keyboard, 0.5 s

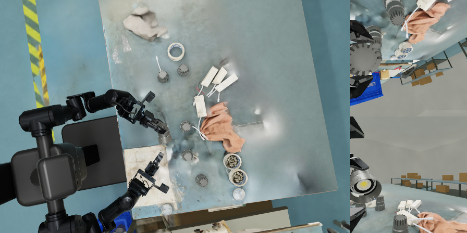R -61 1217 -122, 56 0 83, 0 100 0, 107. L -61 1230 -9, 82 30 -49, 7 -90 -43, 58. Camera 1464, 0 100 4, 100 0 0

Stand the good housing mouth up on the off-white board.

L> a3 r12 s17 k19 l3 x21
